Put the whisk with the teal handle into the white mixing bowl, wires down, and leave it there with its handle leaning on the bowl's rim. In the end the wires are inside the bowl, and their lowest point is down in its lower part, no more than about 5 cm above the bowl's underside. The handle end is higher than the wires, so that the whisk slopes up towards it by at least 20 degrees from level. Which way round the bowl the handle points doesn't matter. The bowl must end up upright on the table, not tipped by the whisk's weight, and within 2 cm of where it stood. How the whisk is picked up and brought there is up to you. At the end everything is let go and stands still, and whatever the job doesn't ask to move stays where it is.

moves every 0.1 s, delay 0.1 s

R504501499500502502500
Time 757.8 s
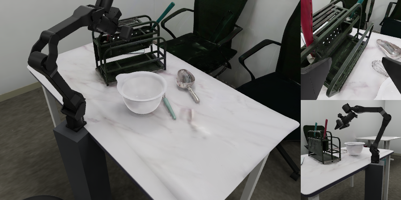C539 R470639538541564565585499447087

R517504497499508506500
R533508493499516512500
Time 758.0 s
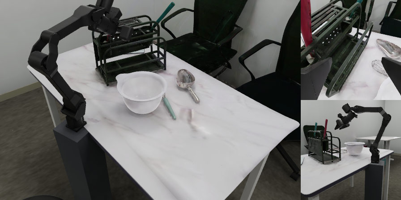C539 R472639537542566563582501443086

R549513487499525518500
R563518479499532523500
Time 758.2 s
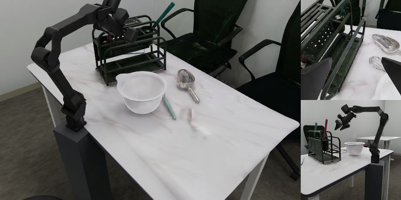C539 R481642535544571555572510431086

R573523468500539526500
R578529455501544528500
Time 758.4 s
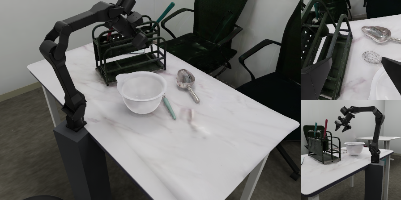C539 R492645531544577546555518418086

R577534442503548529500
R573538430505551529500
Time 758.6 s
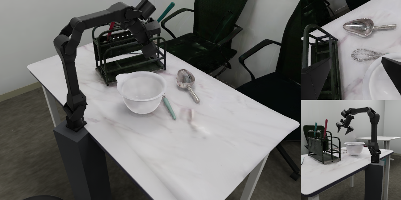C539 R511654518539587530513528405086

R565541421506551528500
R554542416507551527500
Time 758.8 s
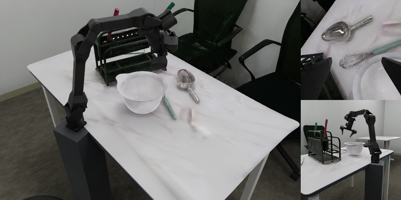C539 R524662502530593521472530409086

R541541416507548524500
R528538422507543521500
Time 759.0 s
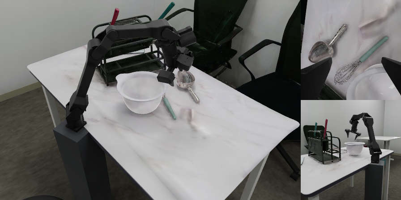C539 R532671485520597517438525426086

R517532433506535517500
R510525449504526512500
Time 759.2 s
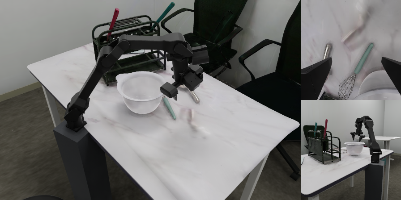C539 R535676474514598516422521441086

R505515469502516507500
R502505488501507503500
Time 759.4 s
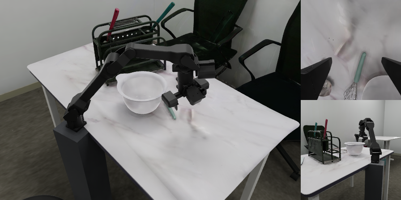C539 R536681465509598517412515456086

R500500498
hold
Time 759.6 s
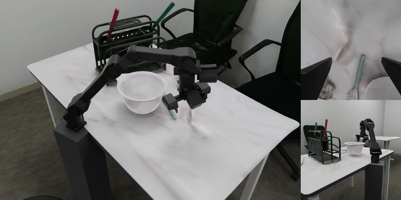C539 R536682463508598517410514459086

hold
hold
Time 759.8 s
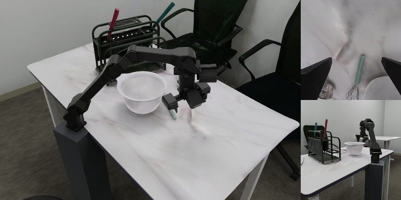C539 R536682463508598517410514459086

hold
R498504503502501502492
R496509506504502505492
R496509506503501505489
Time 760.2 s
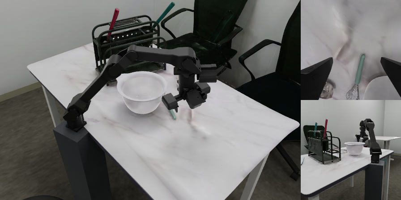C539 R536683464506598519409513460073

R496509506503501506484
R496509507504502506484
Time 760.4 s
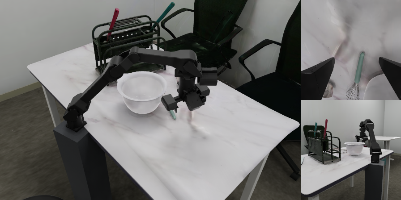C539 R535684465503598521409511461066

R496508505503502505500
R495510505503502505484
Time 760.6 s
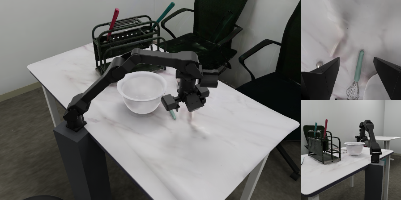C539 R534686467499597523408508462060

R495510507504501505484
R496509506504501505495
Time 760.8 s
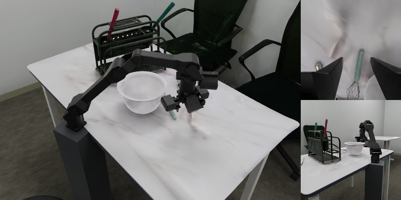C539 R533687468497597525407506463042

R496509506503501505500
R495510507503501505493
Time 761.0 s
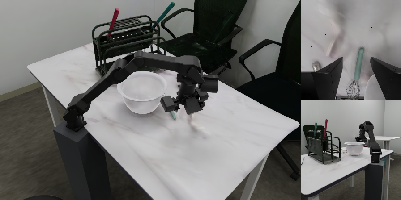C539 R533689469494596528407504464042

R496509506503501504500
R496509506503501505500
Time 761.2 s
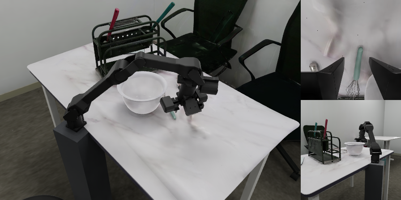C539 R531692471490595530406501465039

R495510507503501505500
R496508506503501504500
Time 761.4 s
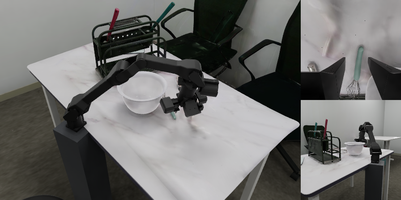C539 R530693472487594532406499466038

R496508506503501504500
R496509507503501504500
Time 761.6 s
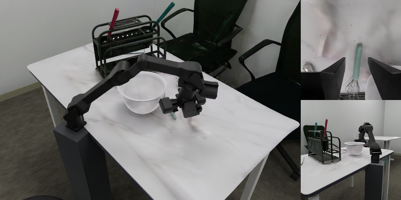C539 R530695473485593534406498466038

R496509506502501504500
R496509506502500503500
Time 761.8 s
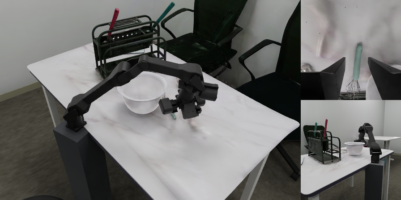C539 R529696474483592536406495467038

R497508505502500503500
R496507505502501503500
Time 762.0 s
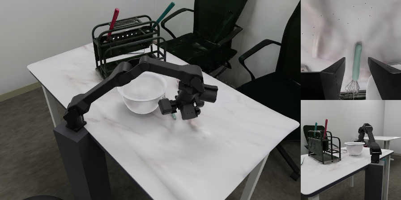C539 R528698475481591537406494467038

R497506504502501502500
R497507504
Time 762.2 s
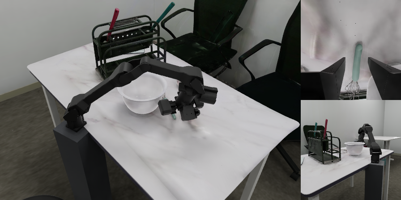C539 R527699476480590538406493467038

R498505504501500501500
R498504503
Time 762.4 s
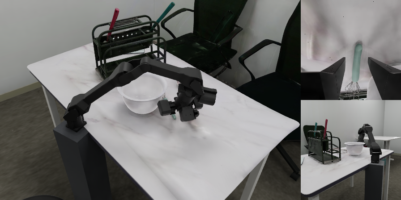C539 R527700477480590539406493467038

R499503503501500501500
R498504503
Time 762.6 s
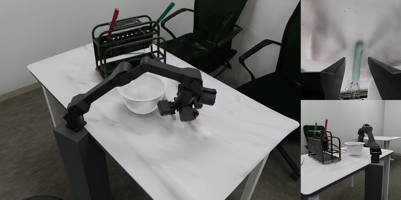C539 R527701478479590539406493467038

R498504503501500502500
R499504502
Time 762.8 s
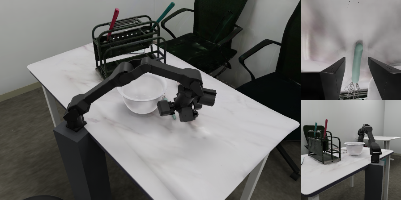C539 R526702478478589540406492467038

R500503502
R499503503
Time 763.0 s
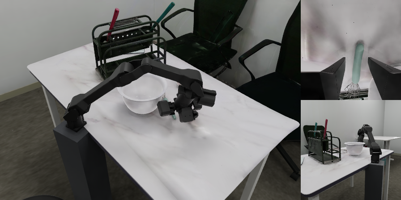C539 R526702479478589540406491467038

R498504503
R498504503
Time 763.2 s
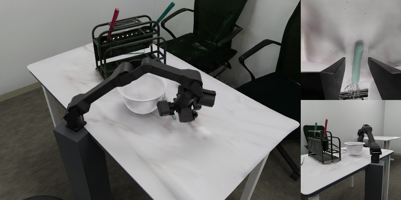C539 R526703479477589540406491467038

R498503503
R499503503
